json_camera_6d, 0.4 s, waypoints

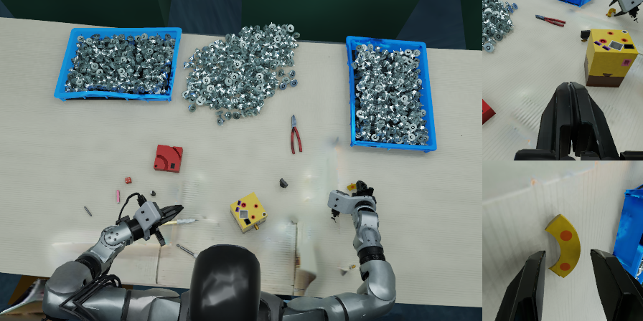R 334 81 1169, 14 -42 90, 13 -89 -44, 34. L -154 120 1021, 80 -36 47, 52 81 -27, 0. Camera 1158, 1 -31 -95
{"right": {"position": [0.334, 0.081, 1.169], "rotation": [-0.982, -0.177, 0.065, 0.131, -0.890, -0.436], "gripper": 0.034}, "left": {"position": [-0.154, 0.120, 1.021], "rotation": [0.290, -0.460, -0.839, 0.518, 0.813, -0.266], "gripper": 0.000}}

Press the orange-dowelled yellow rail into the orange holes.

{"right": {"position": [0.335, 0.078, 1.171], "rotation": [-0.983, -0.171, 0.072, 0.122, -0.890, -0.440], "gripper": 0.035}, "left": {"position": [-0.154, 0.120, 1.021], "rotation": [0.290, -0.460, -0.839, 0.518, 0.813, -0.266], "gripper": 0.000}}
